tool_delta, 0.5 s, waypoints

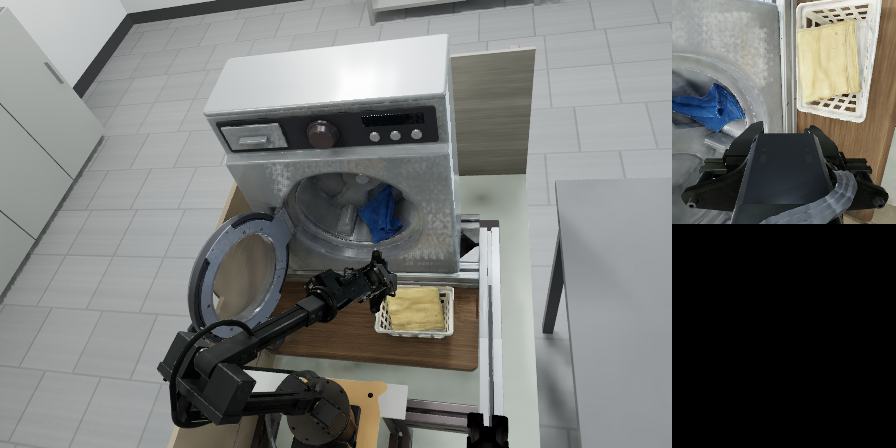R -98 731 452, 13 83 54, -17 55 -81, 33. Camera 927, -19 77 62, 97 24 0

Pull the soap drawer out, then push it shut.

R382388401557497497501
